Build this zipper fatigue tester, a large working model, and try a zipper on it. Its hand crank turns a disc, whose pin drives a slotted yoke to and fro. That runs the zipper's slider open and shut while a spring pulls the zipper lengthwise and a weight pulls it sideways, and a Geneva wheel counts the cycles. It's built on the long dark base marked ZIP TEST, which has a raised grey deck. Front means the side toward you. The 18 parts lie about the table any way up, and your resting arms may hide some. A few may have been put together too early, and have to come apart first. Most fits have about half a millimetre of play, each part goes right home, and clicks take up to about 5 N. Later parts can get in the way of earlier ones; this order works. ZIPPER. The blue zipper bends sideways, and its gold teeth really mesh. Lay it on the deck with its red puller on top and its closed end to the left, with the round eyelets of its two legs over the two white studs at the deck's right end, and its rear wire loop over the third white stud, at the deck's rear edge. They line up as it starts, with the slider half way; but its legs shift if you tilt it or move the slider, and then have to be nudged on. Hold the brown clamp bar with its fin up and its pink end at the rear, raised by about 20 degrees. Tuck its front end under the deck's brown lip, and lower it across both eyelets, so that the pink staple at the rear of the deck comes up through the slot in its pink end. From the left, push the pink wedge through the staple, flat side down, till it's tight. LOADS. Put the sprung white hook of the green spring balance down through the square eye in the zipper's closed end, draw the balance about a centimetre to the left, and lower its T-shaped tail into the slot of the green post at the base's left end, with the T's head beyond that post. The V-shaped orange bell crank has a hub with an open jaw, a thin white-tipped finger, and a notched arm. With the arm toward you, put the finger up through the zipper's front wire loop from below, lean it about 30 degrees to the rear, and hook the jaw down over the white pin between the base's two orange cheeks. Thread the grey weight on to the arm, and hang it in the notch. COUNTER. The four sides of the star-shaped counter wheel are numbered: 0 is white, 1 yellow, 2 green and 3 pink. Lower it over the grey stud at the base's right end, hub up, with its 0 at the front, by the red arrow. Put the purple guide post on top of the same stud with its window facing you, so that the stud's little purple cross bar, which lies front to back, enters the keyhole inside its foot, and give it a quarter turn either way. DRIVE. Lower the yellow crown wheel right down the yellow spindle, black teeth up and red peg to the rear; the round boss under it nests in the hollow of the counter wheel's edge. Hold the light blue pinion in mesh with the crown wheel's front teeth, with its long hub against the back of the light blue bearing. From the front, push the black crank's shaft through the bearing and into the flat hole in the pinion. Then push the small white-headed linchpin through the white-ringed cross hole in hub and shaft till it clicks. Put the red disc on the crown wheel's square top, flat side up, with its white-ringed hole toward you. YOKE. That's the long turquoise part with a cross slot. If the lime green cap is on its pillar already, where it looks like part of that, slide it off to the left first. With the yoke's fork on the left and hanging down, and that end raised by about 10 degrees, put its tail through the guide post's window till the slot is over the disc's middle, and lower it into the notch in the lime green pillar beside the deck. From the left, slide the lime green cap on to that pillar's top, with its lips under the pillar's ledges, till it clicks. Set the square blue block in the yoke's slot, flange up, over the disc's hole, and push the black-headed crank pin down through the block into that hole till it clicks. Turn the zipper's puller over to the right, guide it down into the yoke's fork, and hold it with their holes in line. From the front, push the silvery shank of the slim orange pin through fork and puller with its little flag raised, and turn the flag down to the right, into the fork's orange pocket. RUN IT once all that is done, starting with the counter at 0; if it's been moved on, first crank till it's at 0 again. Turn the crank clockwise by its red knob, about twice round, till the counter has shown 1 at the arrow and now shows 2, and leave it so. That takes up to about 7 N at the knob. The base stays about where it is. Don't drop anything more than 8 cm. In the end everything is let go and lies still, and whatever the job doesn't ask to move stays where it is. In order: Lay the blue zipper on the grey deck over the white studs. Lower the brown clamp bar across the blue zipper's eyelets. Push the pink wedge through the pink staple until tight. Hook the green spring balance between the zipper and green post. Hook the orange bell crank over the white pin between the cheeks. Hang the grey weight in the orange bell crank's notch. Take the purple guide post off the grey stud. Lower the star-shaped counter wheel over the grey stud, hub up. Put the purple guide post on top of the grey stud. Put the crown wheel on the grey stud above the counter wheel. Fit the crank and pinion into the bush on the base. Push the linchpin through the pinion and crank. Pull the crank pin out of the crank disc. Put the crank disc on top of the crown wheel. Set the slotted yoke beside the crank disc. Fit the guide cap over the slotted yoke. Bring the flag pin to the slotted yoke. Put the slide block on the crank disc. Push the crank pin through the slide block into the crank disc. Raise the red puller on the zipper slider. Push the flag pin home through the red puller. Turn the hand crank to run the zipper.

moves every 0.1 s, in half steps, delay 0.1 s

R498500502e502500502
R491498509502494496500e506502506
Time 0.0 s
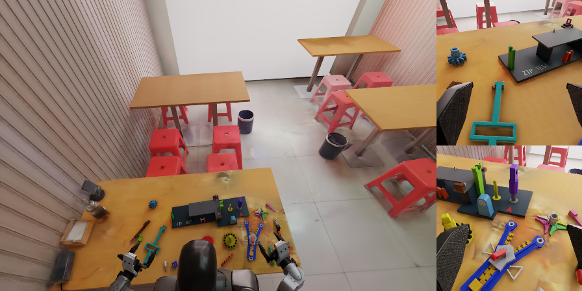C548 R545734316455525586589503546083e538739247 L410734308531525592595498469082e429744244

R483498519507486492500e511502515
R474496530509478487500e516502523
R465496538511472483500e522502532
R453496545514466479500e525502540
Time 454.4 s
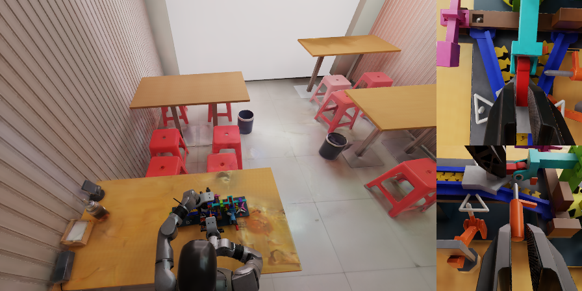C548 R479754343487547587599498516011e529741296 L476753361540591510520501402009e441704314

L490502499
L490502499
L492502499
L492502501
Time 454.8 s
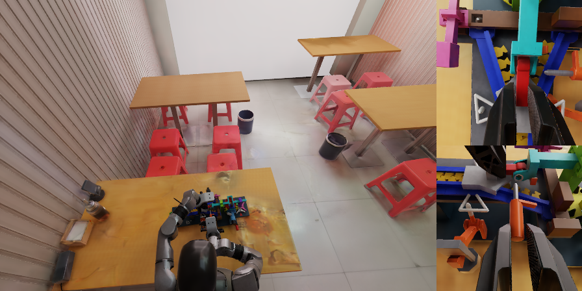C548 R479754343487547587599498516011e529741296 L476753361539591509520502402009e441704315

L492502501
L494504500498500506492
L498504500497504508492
L498504500
hold
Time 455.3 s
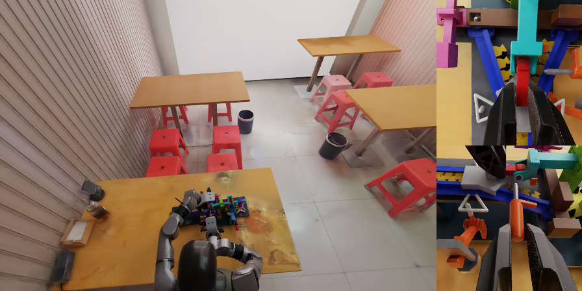C548 R479754343487547587599498516011e529741296 L475753361537593508518501402009e442704315

hold
hold
L498502500
L496502500
hold
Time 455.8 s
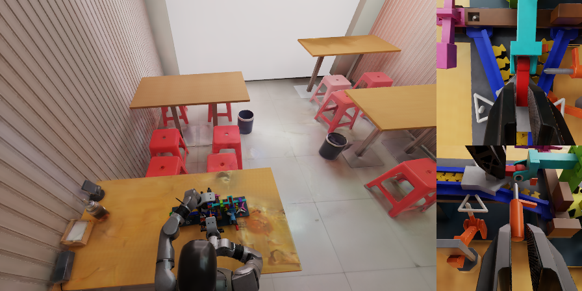C548 R479754343487547587599498516011e529741296 L475754361536593508517501401009e443704315

hold
L496502502
L496502502
L496502502
hold
hold
L496502500498498498492
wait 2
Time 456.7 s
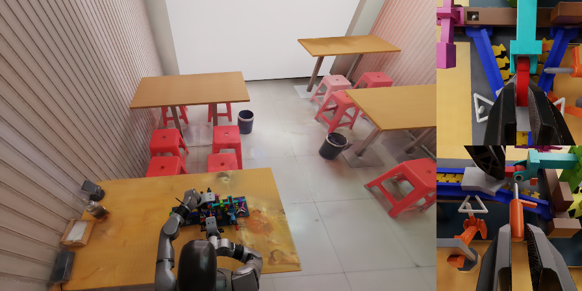C548 R479754343487547587599498516011e529741296 L475754361536593507517501401009e443704315

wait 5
R502500502
R504500504502500502490
R504500506
R506500506504500504490
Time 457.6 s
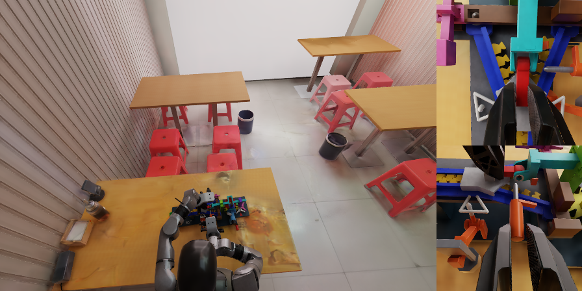C548 R479754343486547587599498516011e530741296 L475754361537593507517501402009e443704315

R506500506
R506500506504500502490e501508484
R504498506e499508486
R506498504
